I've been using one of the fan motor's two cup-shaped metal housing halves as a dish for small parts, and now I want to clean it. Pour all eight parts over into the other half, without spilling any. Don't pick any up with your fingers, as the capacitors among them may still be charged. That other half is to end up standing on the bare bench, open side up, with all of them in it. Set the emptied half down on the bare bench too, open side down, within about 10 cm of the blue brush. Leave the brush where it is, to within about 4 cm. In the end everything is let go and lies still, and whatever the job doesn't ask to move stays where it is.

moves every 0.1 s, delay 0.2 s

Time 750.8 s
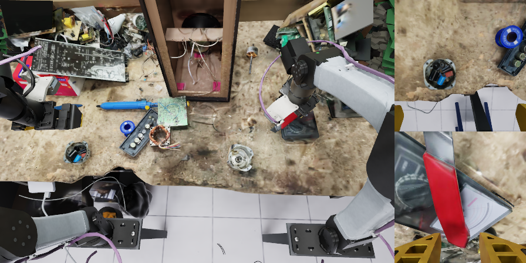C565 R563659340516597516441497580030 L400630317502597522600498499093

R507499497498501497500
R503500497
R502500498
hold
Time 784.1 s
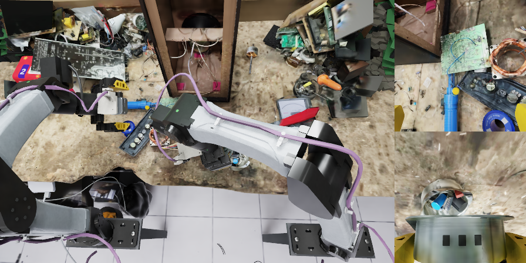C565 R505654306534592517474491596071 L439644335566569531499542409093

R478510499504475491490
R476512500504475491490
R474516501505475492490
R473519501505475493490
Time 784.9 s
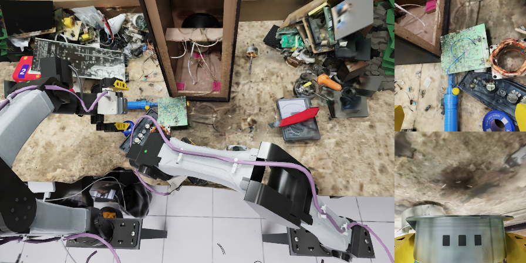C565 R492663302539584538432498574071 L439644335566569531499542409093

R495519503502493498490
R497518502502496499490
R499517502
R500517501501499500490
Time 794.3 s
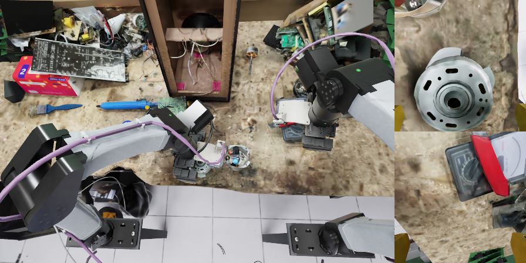C565 R566639314521596517520479596086 L488672301524597494479499402093

L504509501
L503509501
L503508501
L503508501
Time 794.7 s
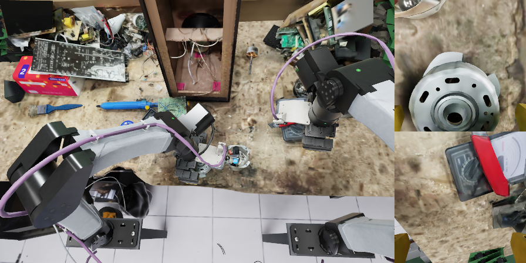C565 R566639314521596517520479596086 L489675301524597494479499402093

L502505500
L501503500
hold
hold
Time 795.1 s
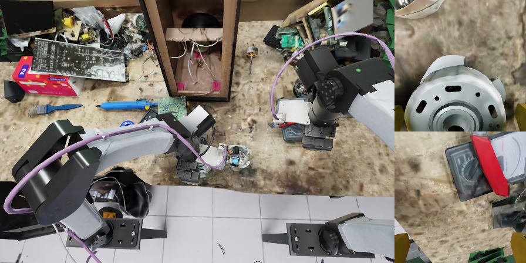C565 R566639314520596517520479596086 L489677301524597494479500402093

hold
L500500500500500500460
L500500499500500500460
L500500500500500500460
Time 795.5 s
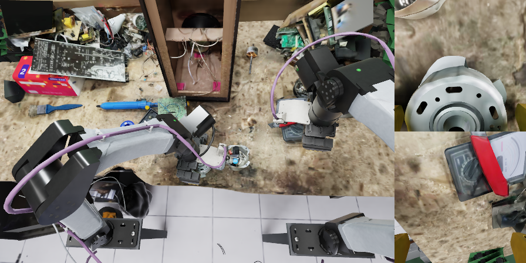C565 R566639314520596517520479596086 L489677301525597495479500402074

L500500499500500501460
L500500499500500501460
L500500499500500501460
L497489500
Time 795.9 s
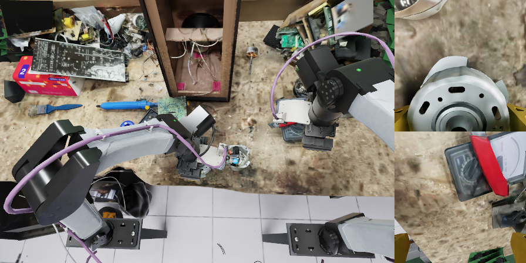C565 R566639315520596517520479596086 L489677301525597495480500402071

L494478500500499501490
L481462504500491500490
L468446508500483500490
L462443513502479498490
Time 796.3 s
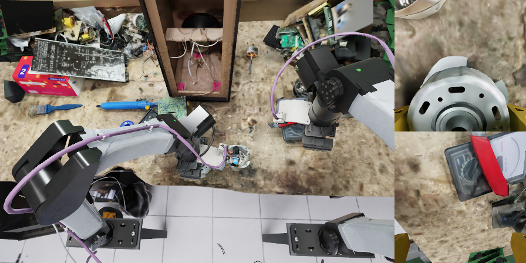C565 R566639315520596517520479596086 L489677301524597494480499402071

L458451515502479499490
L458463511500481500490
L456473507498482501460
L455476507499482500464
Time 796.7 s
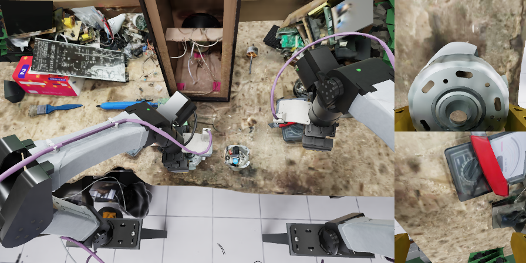C565 R566639315520596517520479596086 L478664305525597501499501400053

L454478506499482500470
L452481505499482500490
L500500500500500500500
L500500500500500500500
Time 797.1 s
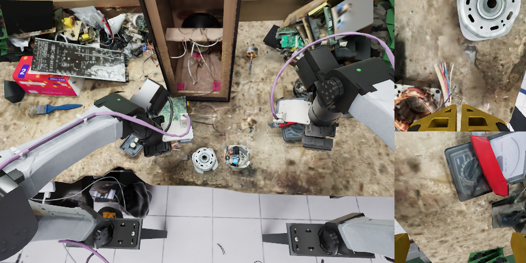C565 R566639315520596517520479596086 L466658310524597505518501402000

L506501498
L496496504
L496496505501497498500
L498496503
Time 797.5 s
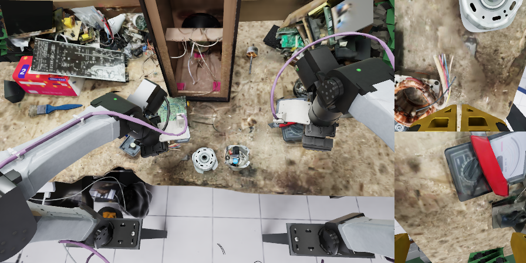C565 R566639315520596517520479596086 L464659309523597504519500402000

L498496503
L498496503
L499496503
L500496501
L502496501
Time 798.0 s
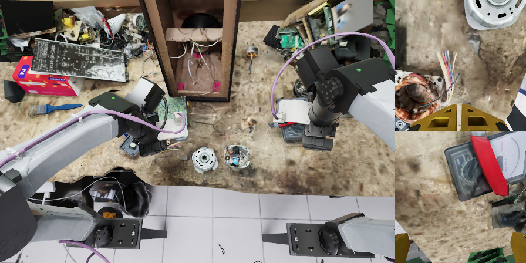C565 R566639315520596517520479596086 L463659310523597504521500402000

L502496500
L502496500
L512496499501501499540
L521496497501502499540
L534498496501503500540
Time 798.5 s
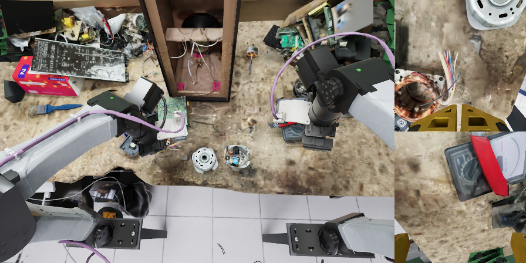C565 R566639315520596517520479596086 L463658310523597505521500402007

L544498496501504500540
L537498502501503500540
L535503505501501501527
L531505505501500502511
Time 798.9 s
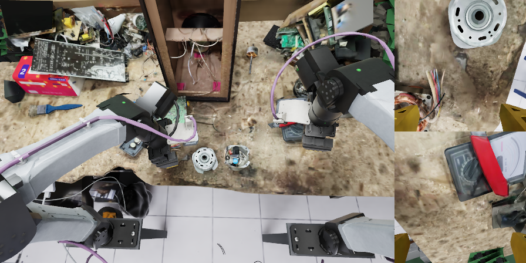C565 R566639315520596517520479596086 L472657306525597504517499401074

L531506504502501502500
L526505505502501502500
L521506507503500502500
L518507508503500502500
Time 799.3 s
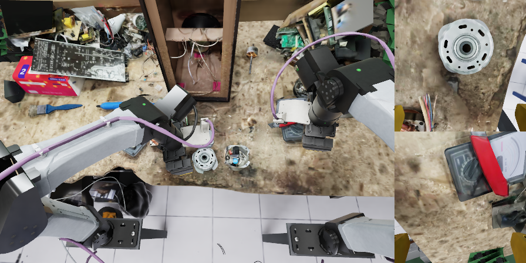C565 R566639315520596517520479596086 L481658305525597502514498401092

L517508507503500502500
L516507507503501502500
L515506508503501502500
L512504509503501502500
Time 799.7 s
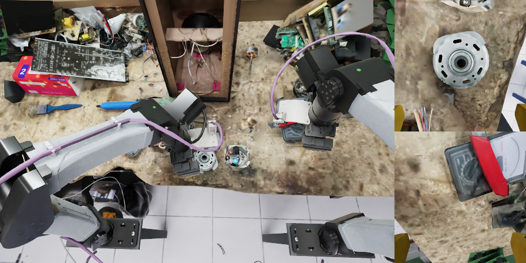C565 R566639315520596517520479596086 L485660304525597502514498401092

L512505508503500502500
L511507508503500502500
L512508507503501502500
L510507507503501502500
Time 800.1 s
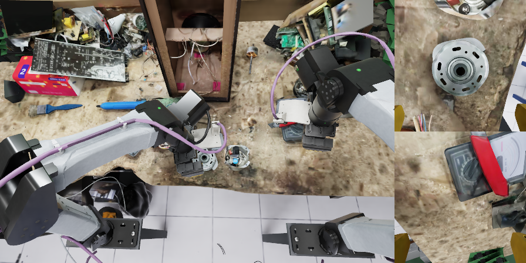C565 R566639315520596517520479596086 L487661304526597502514498401092

L508505507503501502500
L507504507503500502500
L506504507502500503500
L506504507502501503500
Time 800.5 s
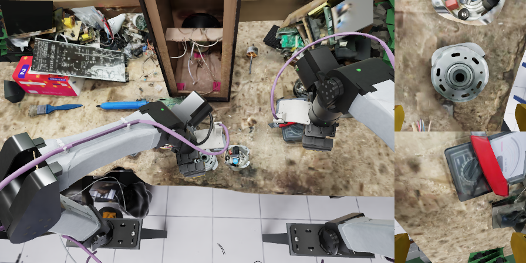C565 R566639315520596517520479596086 L489662304526596503514499401092

L505504506502501503500
L504504504502501502500
L502502503
L501500503
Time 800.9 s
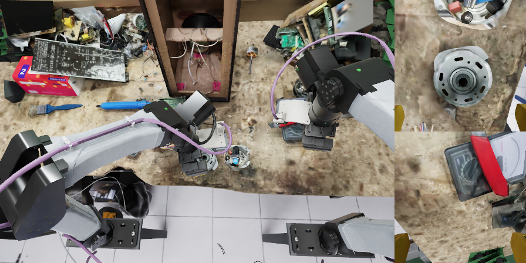C565 R566639315520596517520479596086 L490663305524597503513500401092

L501500502
hold
hold
hold
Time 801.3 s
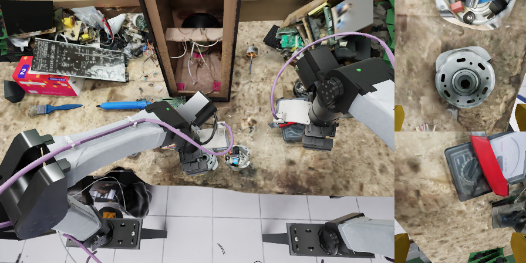C565 R566639315520596517520479596086 L490663306524597504513501401092

hold
L502511499499501501500
L504521498
L504521497
L503522496499502501500
L500522495
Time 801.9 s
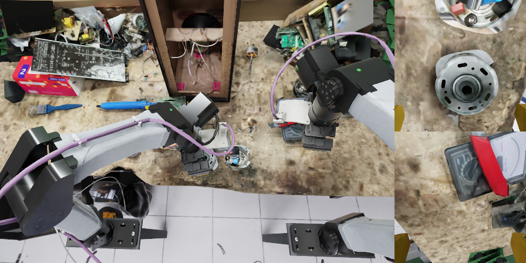C565 R566639315520596517520479596086 L492666306524597504513501401092

L497525494
L496523492498501502500
L496520493
L497517494
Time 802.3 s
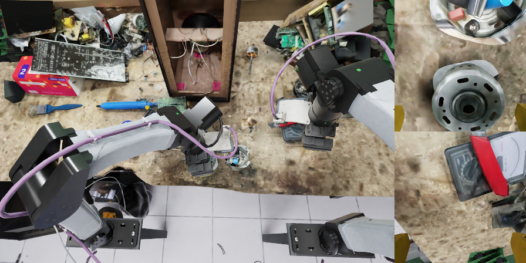C565 R566639315520596517520479596086 L493670306524597504512502401092

L496517494
L495517493498500502500
L494517492498500503500
L494516492498500503500
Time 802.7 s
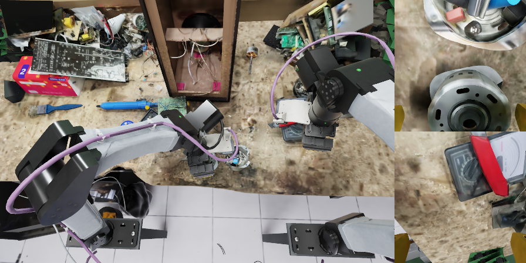C565 R566639315520596517520479596086 L494674307525597505511502401092

L493514492498500503500
L492511492498500502500
L491509493498500502500
L491509492497500502500
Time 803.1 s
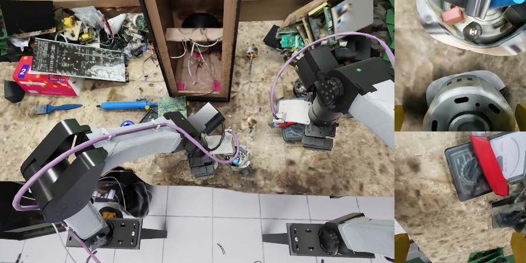C565 R566639315520596517520479596086 L495676307525597505510502401092

L492508493498500502500
L493507494498500502500
L496504496
L498501499
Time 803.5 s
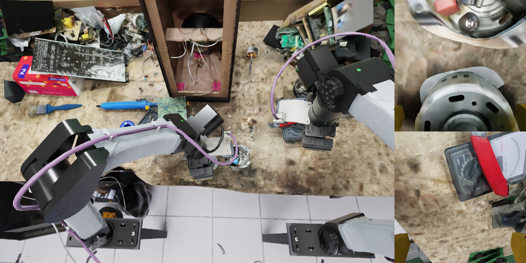C565 R566639315520596517520479596086 L494677305524597504510501401092

hold
hold
L500500499499500500460
L500500499500500500460
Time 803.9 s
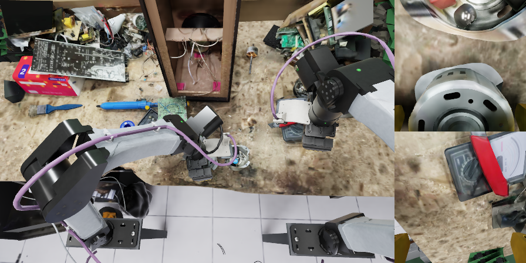C565 R566639315520596517520479596086 L493678305523597503510501401092

L500500499500500500460
L500500499500500500460
L499500500499500500460
L499500500500500500460
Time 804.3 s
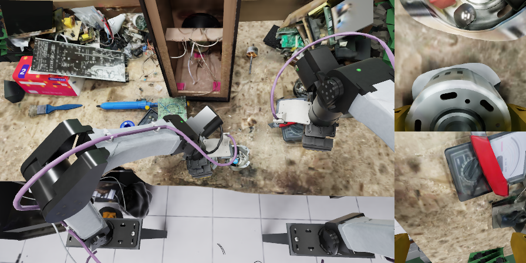C565 R566639314520596517520479596086 L493678305523597503510501401073

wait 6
L500496499
L500493499
L498485499
L497478500
L494471500
L494465501
L498467503
L501473506502500498490
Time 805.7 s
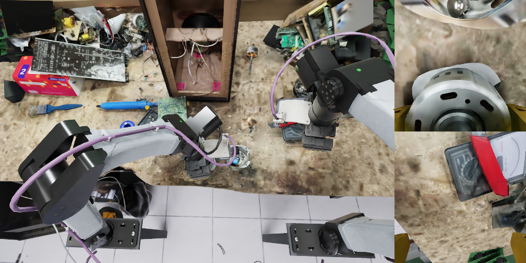C565 R566639314520596517520479596086 L491676303521598502510499401073

L503478507502500498490
L504480507502500497490
L505481508503500497490
L505481508503500497490
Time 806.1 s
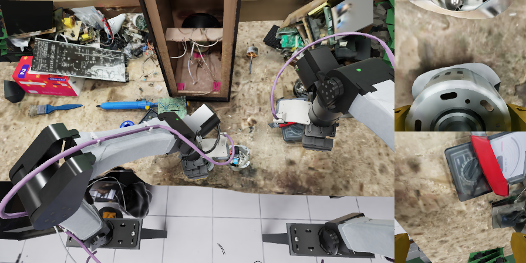C565 R566639314520596517520479596086 L490674303520598501511499401073

L505483507503501497490
L503488505502501497490
L501494502
hold
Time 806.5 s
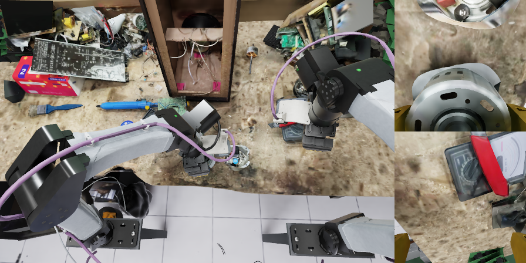C565 R566639314520596517520479596086 L491669305523597504511501401073

hold
L502500499
L502500500
L502501500
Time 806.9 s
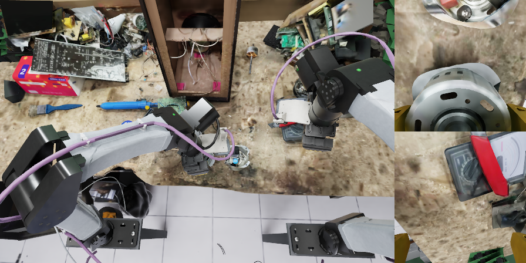C565 R566639314520596517520479596086 L491669305523597503510501401073

hold
hold
hold
L494492501500496500490
L486484502500493500490
